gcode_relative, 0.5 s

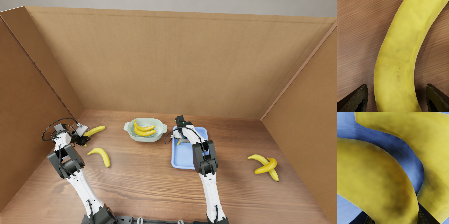R 522 -147 29, 32 -29 -90, 93 -10 36, 33. L 480 610 19, 59 -7 -80, -31 -94 -15, 58. Camera -49 -19 901, 69 3 -72, 6 -100 2

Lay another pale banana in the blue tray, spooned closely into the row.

T1 G91 G1 X2.1 Y-0.4 Z0.1 A0.0 B0.0 C0.0 S0.0
T2 G91 G1 X0.1 Y0.4 Z-0.3 A0.0 B-0.1 C-0.2 S58.3
